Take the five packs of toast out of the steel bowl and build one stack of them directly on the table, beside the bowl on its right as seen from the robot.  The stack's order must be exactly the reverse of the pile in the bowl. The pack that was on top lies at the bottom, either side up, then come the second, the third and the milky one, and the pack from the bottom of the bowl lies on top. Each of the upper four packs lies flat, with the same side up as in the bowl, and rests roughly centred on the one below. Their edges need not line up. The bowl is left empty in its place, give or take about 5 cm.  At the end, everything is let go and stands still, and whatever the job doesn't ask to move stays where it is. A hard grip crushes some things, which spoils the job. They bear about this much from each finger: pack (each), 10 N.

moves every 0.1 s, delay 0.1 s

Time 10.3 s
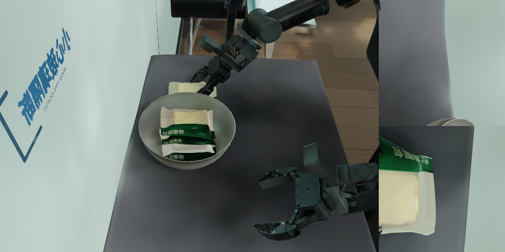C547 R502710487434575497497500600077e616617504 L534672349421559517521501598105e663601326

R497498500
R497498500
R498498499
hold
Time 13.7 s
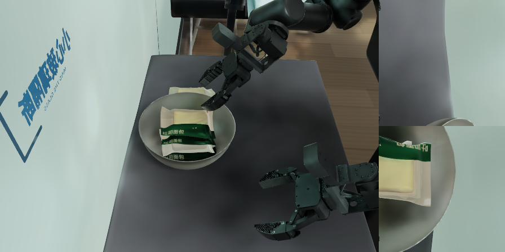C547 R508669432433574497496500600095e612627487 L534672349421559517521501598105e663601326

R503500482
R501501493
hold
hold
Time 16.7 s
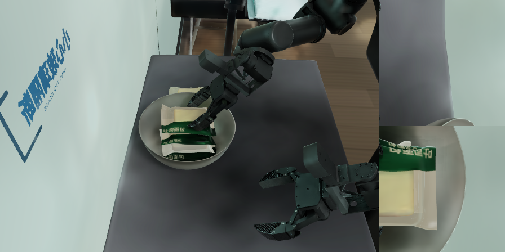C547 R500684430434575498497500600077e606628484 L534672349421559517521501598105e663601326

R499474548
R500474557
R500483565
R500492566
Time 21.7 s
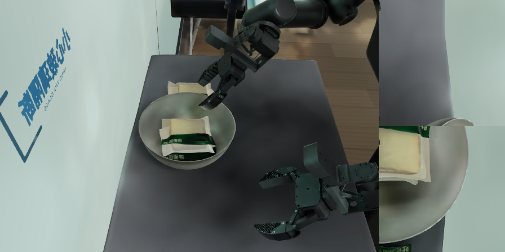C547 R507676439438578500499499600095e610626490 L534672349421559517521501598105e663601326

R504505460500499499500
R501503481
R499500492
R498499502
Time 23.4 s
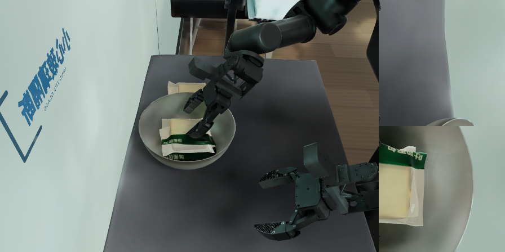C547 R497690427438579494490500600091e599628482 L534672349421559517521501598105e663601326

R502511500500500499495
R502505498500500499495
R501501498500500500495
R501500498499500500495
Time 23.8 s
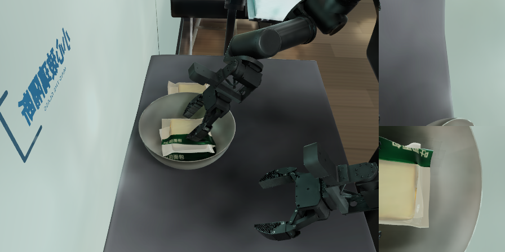C547 R497694427439579494490500600086e599628482 L534672349421559517521501598105e663601326

R501500499499500500495
R501500499500500500495
R500500500500500500495
R500500500500500500495
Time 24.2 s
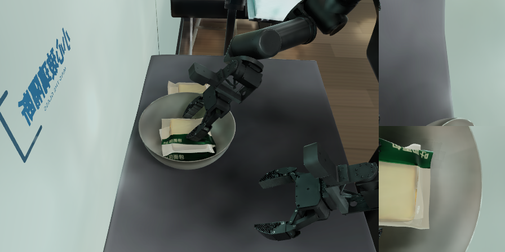C547 R497694427439579494490500600080e599628482 L534672349421559517521501598105e663601326

R500500499500500500495
hold
hold
R501494503500500500495
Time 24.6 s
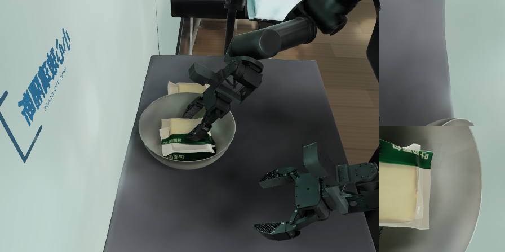C547 R497694427439579494490500600077e599628482 L534672349421559517521501598105e663601326

R501488506500500500508
R500477516
R500469524
R499463538
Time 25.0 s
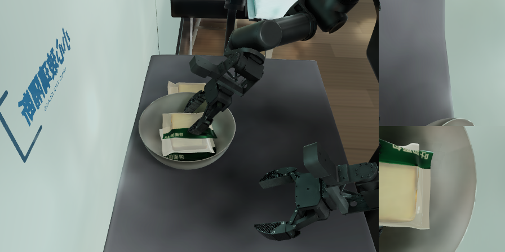C547 R498688430439579493490501599077e600627485 L534672349421559517521501598105e663601326

R500462548500502501500
R501470559501503501500
R502479563501503501500
R503493565501503500500
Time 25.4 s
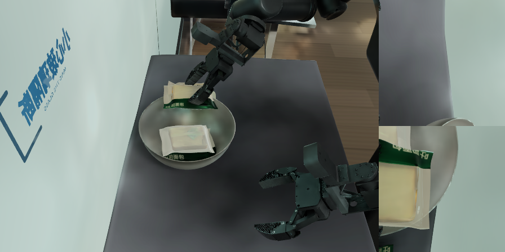C547 R499675448439579494492501600077e604621497 L534672349421559517521501598105e663601326

R504501566501503500500
R505517562501503500500
R505529560501503500500
R507539545
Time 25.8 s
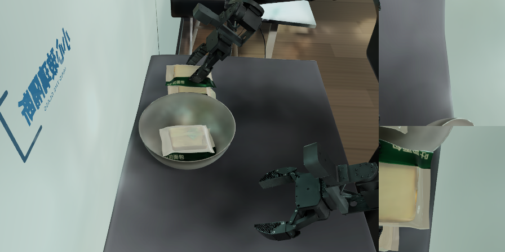C547 R500677473438578496495501600077e611613509 L534672349421559517521501598105e663601326

R505541536
R505535520
R504528513
R502514505
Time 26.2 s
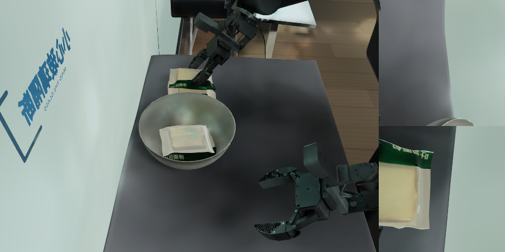C547 R501692485438579497496501600077e614611511 L534672349421559517521501598105e663601326

R501505502
hold
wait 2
R499504501501501500500
R499509501
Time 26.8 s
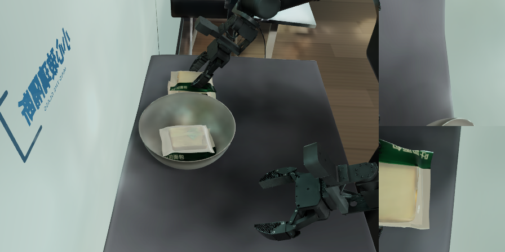C547 R502694486439579497496500600077e614612511 L534672349421559517521501598105e663601326

R500511499
R500510500
R499506500
R499504500
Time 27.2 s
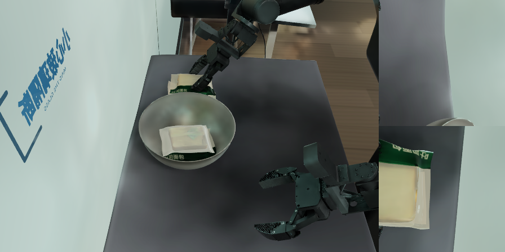C547 R502698486439579498497500600077e614613509 L534672349421559517521501598105e663601326

R499501499500501501518
R500501499500501501518
R501501499500500500515
R500501500500500500506
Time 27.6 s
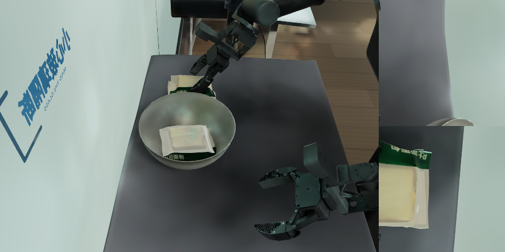C547 R501699486438578499498500600091e614613509 L534672349421559517521501598105e663601326

hold
hold
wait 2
R501487496
R501473493
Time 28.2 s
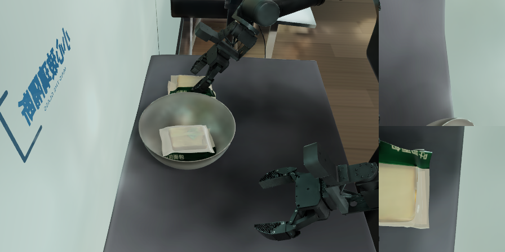C547 R502698486438579499498500600095e614613509 L534672349421559517521501598105e663601326

R500458485501499500500
R500451478
R501457461500498500500
R501465451500497500500
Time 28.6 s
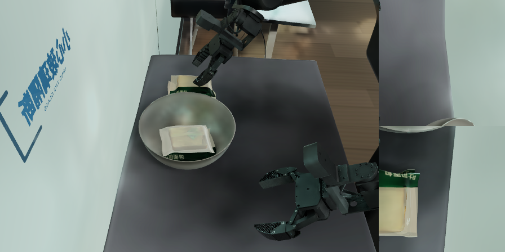C547 R503683478439580499498499600095e614612509 L534672349421559517521501598105e663601326

R503484438499496499500
R503497435499496499500
R506508432499496498500
R505510434499497498500
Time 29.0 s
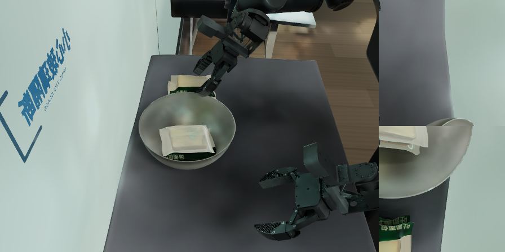C547 R504678455441581497494499600095e609620500 L534672349421559517521501598105e663601326

R505512439499497498500
R505512444499497498500
R504511458
R503509467
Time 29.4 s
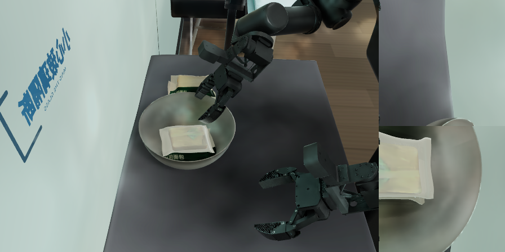C547 R506683432443582494490500600095e604627487 L534672349421559517521501598105e663601326

R501505485
R501501494
hold
hold
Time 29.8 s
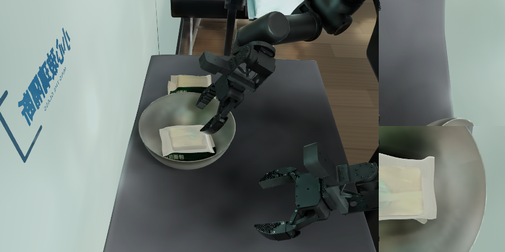C547 R507685426443582494490501599095e603628482 L534672349421559517521501598105e663601326

R489506501
R478512500
R477523498501501500500
R481531498
R491531498501500500495
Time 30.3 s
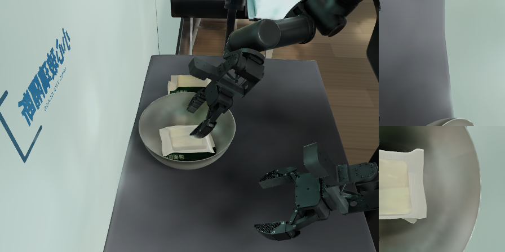C547 R499691426443582495491500600095e598628480 L534672349421559517521501598105e663601326

R497526500501500500495
R501520499500500499495
R501517499500500499495
R499508499500500500495
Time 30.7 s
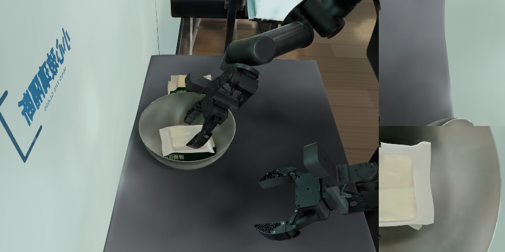C547 R498701426443582496491499600090e597629478 L534672349421559517521501598105e663601326

R501503499500500500495e497498504
R500500499499500500495e498498504
R500501502500500500495
R500500501500500500495
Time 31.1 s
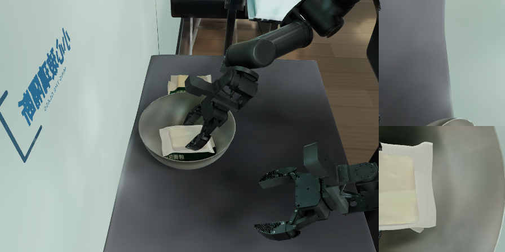C547 R498702425443582495491500600084e596628479 L534672349421559517521501598105e663601326

R500500501500500500495
R501501501500500500495
R501501500500500500495
R501500500500500500495
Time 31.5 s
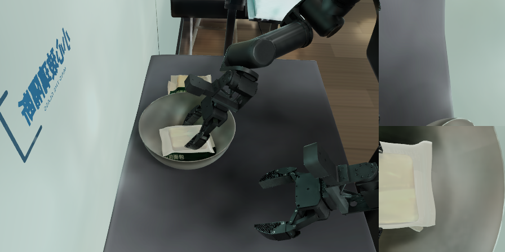C547 R497702425443582495491500600078e596628479 L534672349421559517521501598105e663601326

hold
hold
R500501500500500500508
R500494502
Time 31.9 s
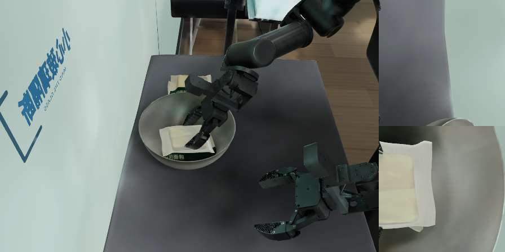C547 R497702425443582495491500600077e596628479 L534672349421559517521501598105e663601326

R500488504
R499474510
R499464514
R498453524
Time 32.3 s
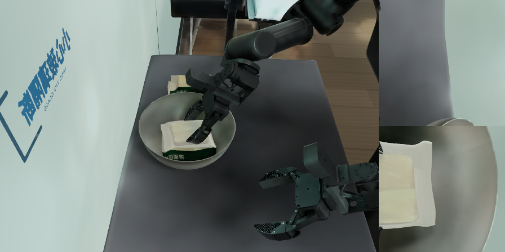C547 R499696428444582495491500600077e597627482 L534672349421559517521501598105e663601326

R498447531
R497451545501502502500
R498458553501503502500
R501478562501503501500
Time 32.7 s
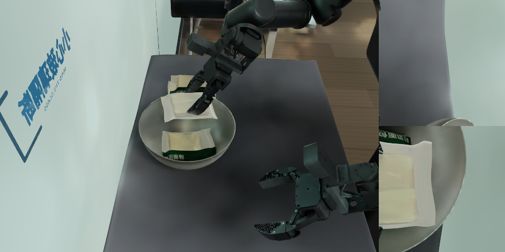C547 R499678441443582495492500600077e599624492 L534672349421559517521501598105e663601326

R501491566500503501500
R504505567501503500500
R504511565
R504519558501502500500
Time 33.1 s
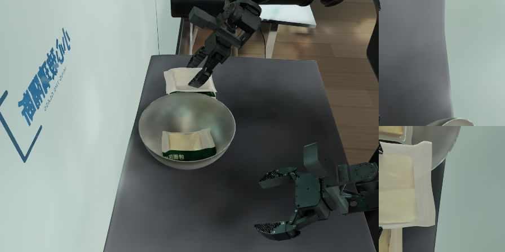C547 R500675466442582497494500600077e606616505 L534672349421559517521501598105e663601326

R504523553
R504522537500502499500
R503519527
R501510512
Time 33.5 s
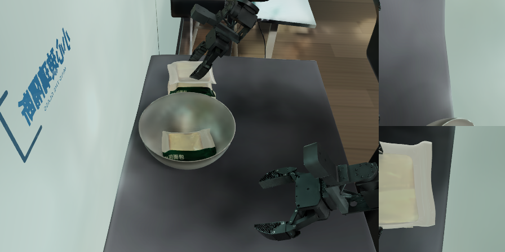C547 R501684484443582498497499600077e611609513 L534672349421559517521501598105e663601326

R501504504
hold
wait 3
R499505499
R499510499
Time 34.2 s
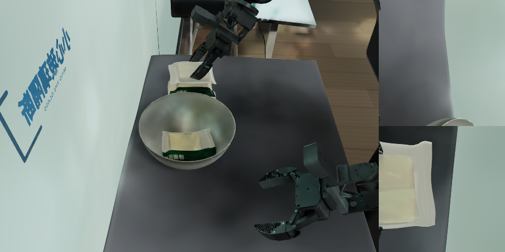C547 R502686486443582499497499600077e612609513 L534672349421559517521501598105e663601326

R500512499
R499509499
R499506499
R499504499
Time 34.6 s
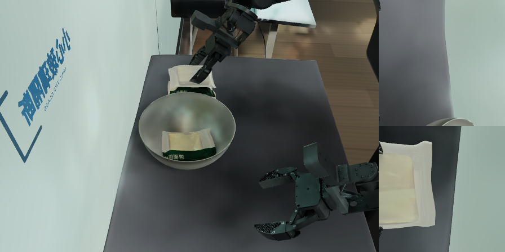C547 R502690486443582499497499600077e611610512 L534672349421559517521501598105e663601326

R499502500500500501518
R499501500500500501518
R501501499499500500514
R501501499499500500506
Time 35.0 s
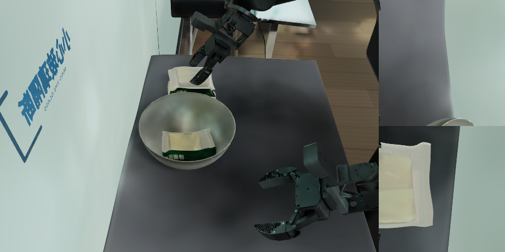C547 R501691486442581499497499600091e611610512 L534672349421559517521501598105e663601326

hold
hold
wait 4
R500485494
R501471489
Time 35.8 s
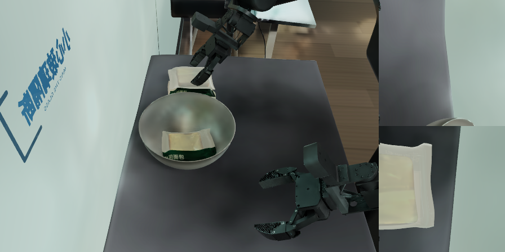C547 R502690486442582498497500600095e611611511 L534672349421559517521501598105e663601326

R500468468501499500500
R502474450501498499500
R502485430499497499500
R502493429499497499500
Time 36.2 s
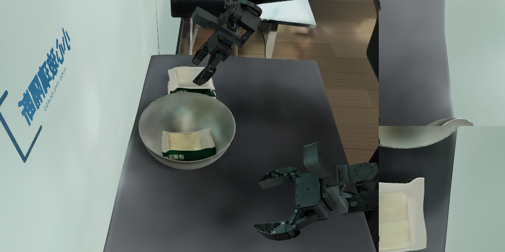C547 R503680472444583500497498600095e609614507 L534672349421559517521501598105e663601326

R505501424498496498500
R504504427499496498500
R504509430499497498500
R504511435500497498500
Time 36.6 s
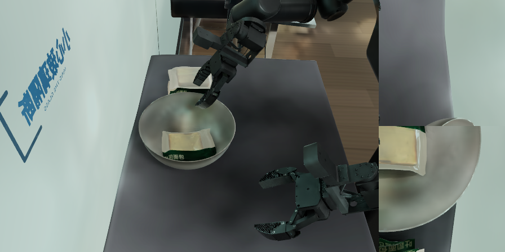C547 R505681444446584497494499600095e603624493 L534672349421559517521501598105e663601326

R504510450
R502508461
R500504481
R501501492
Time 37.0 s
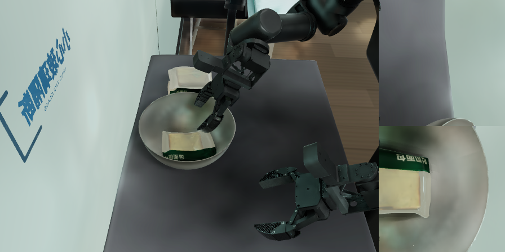C547 R506685426448585496491500600095e599628481 L534672349421559517521501598105e663601326

hold
hold
R487510500
R475520500
R477535499499501500500
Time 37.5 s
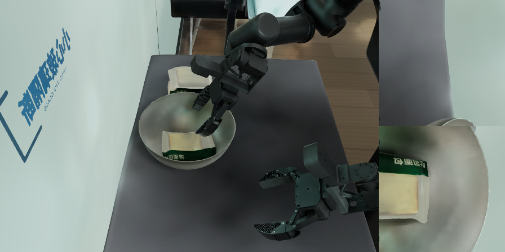C547 R503688426447585496491500600095e598629480 L534672349421559517521501598105e663601326

R485545498
R496545499501500499495
R500536498501499500495
R500525498500500500495
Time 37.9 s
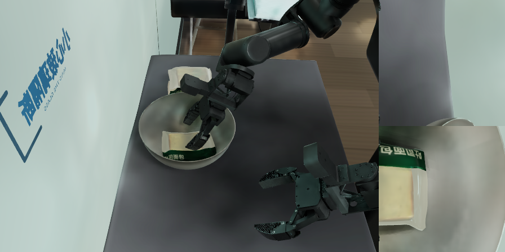C547 R497704426447585496492500600093e594628477 L534672349421559517521501598105e663601326

R501520498500500499495
R500510498500500500495e494498502
R500503499500500500495e496498504
R499500501501499500495
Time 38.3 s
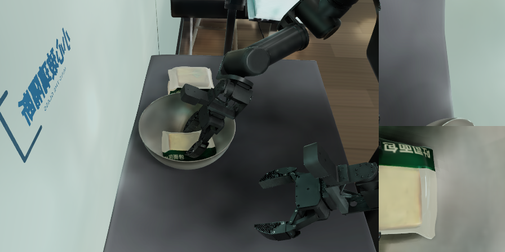C547 R497711425447585496493501600087e593628476 L534672349421559517521501598105e663601326

R499499500500499500495
R499499500500500500495
R500500500500500500495
R500500499500500500495
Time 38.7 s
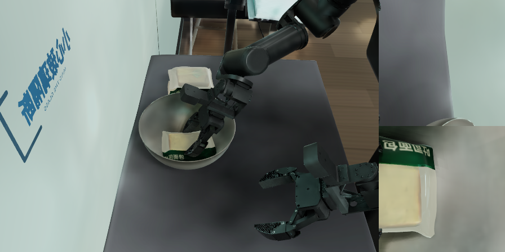C547 R497711425447585496492500600081e592628477 L534672349421559517521501598105e663601326

R500499499500500500495
R500499499500500500495
hold
hold
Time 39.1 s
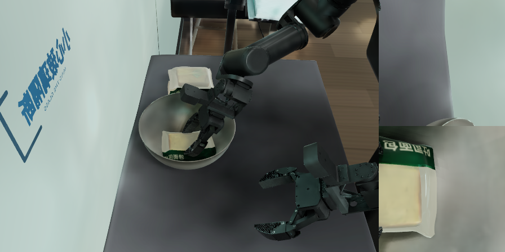C547 R497711425447585496492500600078e592628477 L534672349421559517521501598105e663601326

R500500499500500500508
R500493500
R500486501
R499471507
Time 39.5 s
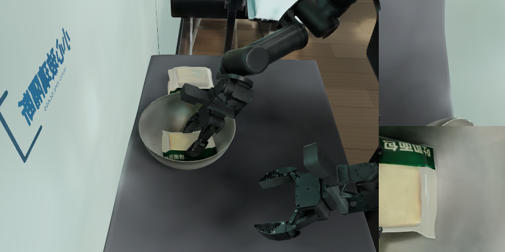C547 R497709425447585496492500600078e592628477 L534672349421559517521501598105e663601326

R500462512
R498448518
R500440524
R499442538
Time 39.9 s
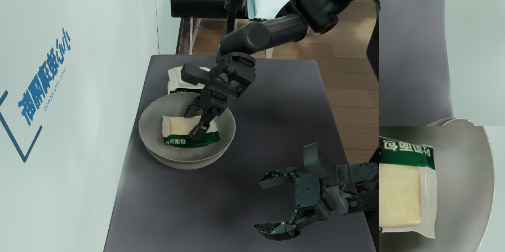C547 R499692429448586496492500600078e593626483 L534672349421559517521501598105e663601326

R499449548500502502500
R501470562501503501500
R502486568
R505498572501502500500
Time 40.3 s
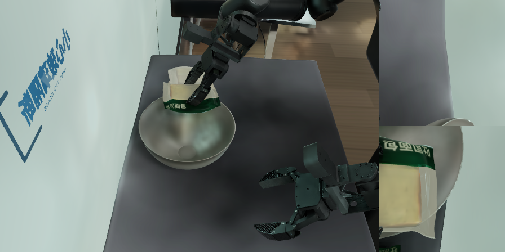C547 R499675448447585495493501600078e597621495 L534672349421559517521501598105e663601326

R505501572501503500500
R505504568502503500500
R505506563
R505506548
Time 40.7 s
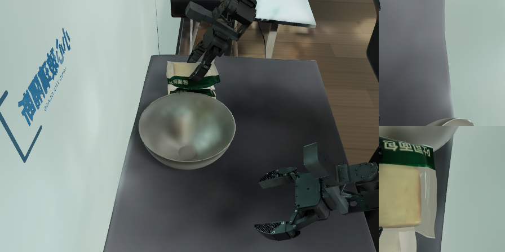C547 R500676474447585497495501600078e604612510 L534672349421559517521501598105e663601326

R504505537
R502503518
R501502509
hold
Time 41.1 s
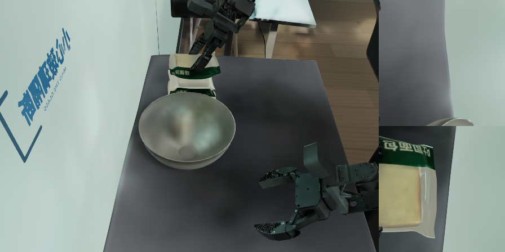C547 R502677486447585498496500600078e608606515 L534672349421559517521501598105e663601326

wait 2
R500506502500501500500
R501511503500502500500
R502513501
R502512499
